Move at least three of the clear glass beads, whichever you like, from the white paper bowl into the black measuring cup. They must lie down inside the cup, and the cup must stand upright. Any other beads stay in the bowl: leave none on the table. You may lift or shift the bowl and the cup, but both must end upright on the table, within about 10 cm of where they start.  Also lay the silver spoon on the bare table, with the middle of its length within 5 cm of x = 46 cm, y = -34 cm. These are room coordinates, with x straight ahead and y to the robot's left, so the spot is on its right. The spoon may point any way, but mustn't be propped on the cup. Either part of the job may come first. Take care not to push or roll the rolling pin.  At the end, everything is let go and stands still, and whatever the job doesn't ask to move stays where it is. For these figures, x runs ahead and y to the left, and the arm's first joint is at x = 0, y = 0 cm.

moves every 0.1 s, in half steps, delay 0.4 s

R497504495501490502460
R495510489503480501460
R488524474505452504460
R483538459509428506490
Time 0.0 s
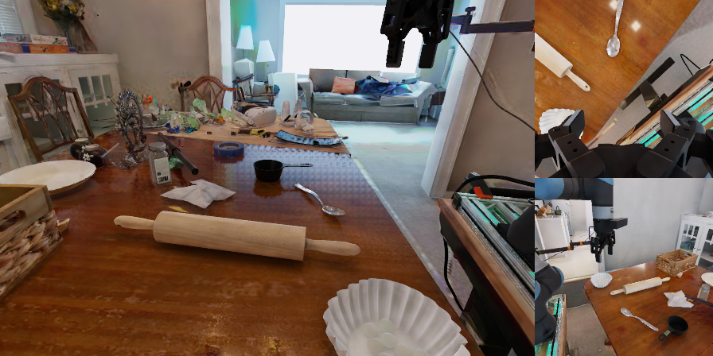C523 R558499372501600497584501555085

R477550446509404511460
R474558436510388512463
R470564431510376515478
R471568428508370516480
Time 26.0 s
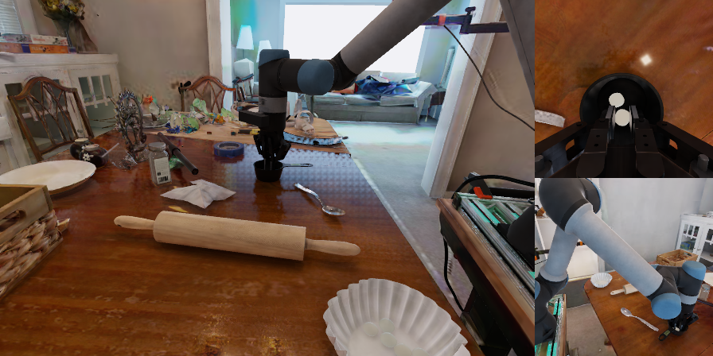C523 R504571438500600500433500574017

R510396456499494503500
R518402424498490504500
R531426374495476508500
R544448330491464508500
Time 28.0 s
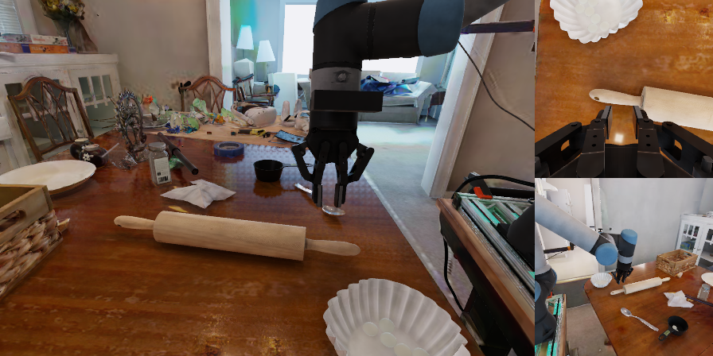C523 R527551348501596473400500496025

R522524427493478497500
R514514455496486498500
R508510476497494499500
R504506488
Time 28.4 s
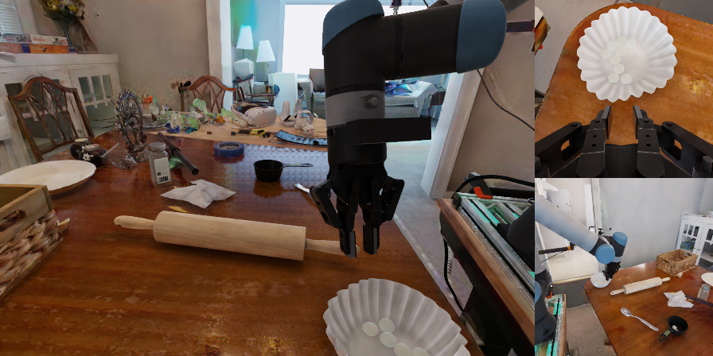C523 R534556323511594466405500469025

R503504493
R502504496
R501502497
R502502499
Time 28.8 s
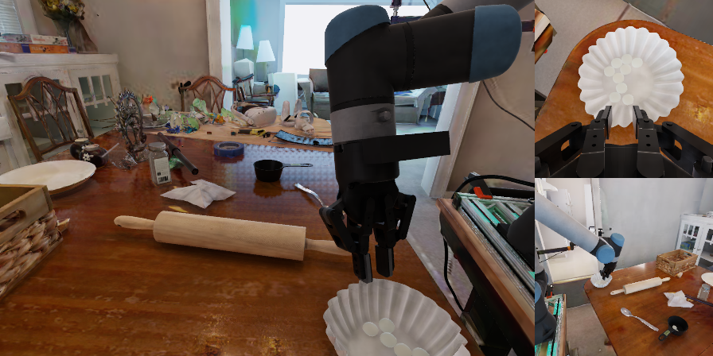C523 R535557318513593465407500464025

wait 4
R504508491
R507516481
R516538462
R522560446
R522570446
R520574449
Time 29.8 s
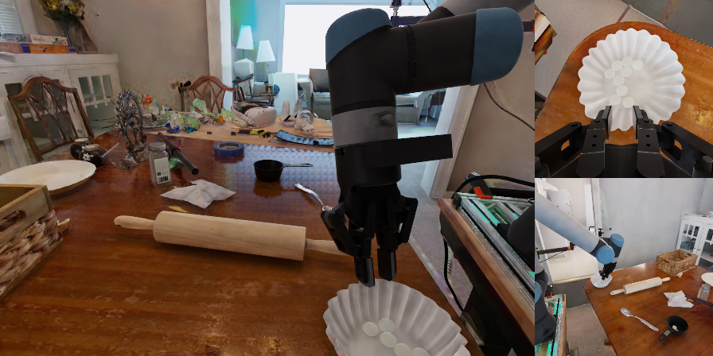C523 R536558317513593465407500464025

R514564463
R512552474
R508538483
R505528490
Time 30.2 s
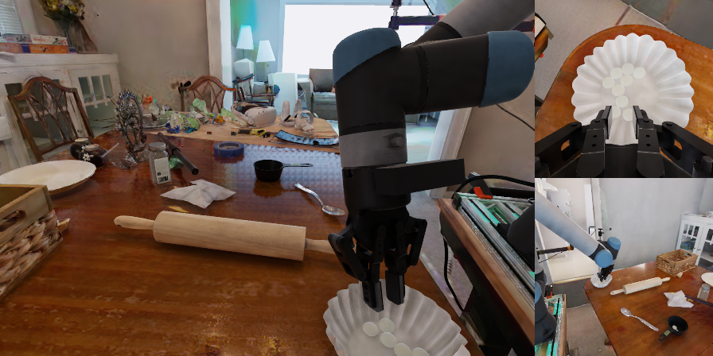C523 R538564312513593465407500464025

R503518493
R501512494
R501508497
R501504497
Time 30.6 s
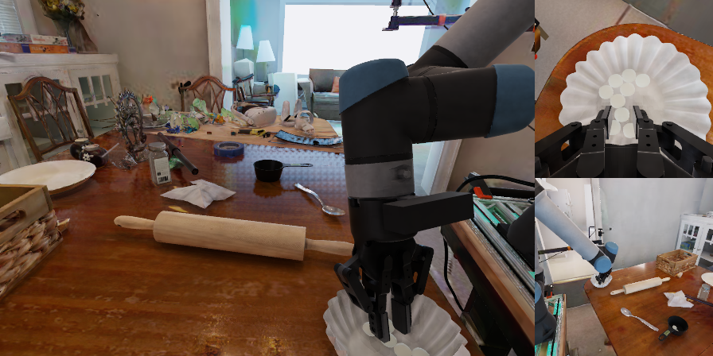C523 R539571308513593465407500464025

hold
hold
hold
hold
